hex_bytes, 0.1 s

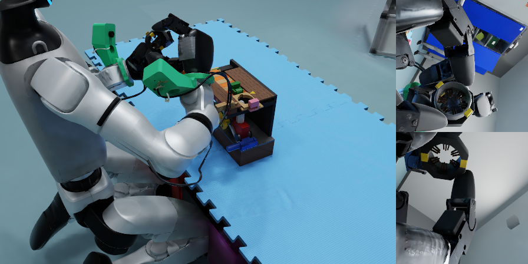R -88 346 739, -79 10 61, 14 -93 33, 41, tips 4 61 127, 1 111 120, -42 46 51. L -95 356 758, 27 -72 -64, -76 25 -60, 34, tips -6 -68 129, -7 -109 124, -46 -48 60. Camera 655, 0 62 79, 100 0 0

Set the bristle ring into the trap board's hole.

8047F98088118067FAFFF8008008008008008008008008008088097FB800800800927800800800800800800800800800
